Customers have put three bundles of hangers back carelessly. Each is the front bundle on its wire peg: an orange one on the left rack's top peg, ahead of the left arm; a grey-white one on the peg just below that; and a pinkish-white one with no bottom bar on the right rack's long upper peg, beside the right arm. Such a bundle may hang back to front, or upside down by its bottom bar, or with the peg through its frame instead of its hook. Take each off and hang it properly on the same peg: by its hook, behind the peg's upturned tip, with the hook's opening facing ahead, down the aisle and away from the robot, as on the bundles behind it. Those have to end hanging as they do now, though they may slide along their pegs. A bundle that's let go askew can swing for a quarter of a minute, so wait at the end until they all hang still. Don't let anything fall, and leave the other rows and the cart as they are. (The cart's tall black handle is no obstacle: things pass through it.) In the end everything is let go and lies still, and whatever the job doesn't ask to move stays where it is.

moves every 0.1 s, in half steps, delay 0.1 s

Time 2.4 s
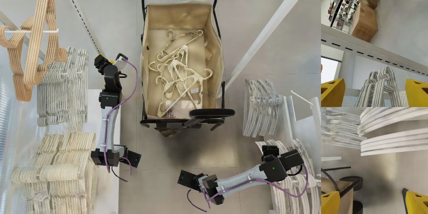C574 R627757257539590520495523403067 L434734376463522590550586499061

R541500381516602516500 L403350461557434563500
R532508392515592514500 L416380444546436548500
R529510398515586514500 L427398434540440537500
R532516401517584513500 L442424435532450525500
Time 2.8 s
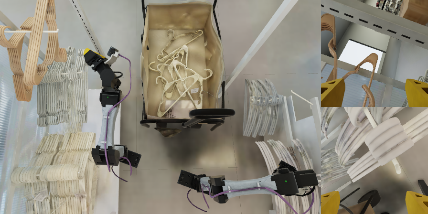C574 R635757239540591508448530420067 L422716374440486579517594530061

R538522399519584513500 L451444441525458517500
R536534399522580516500 L467462458518470511500
R534538405524578515500 L478476472513480506500
R525540416524570515500 L488484483507490502500
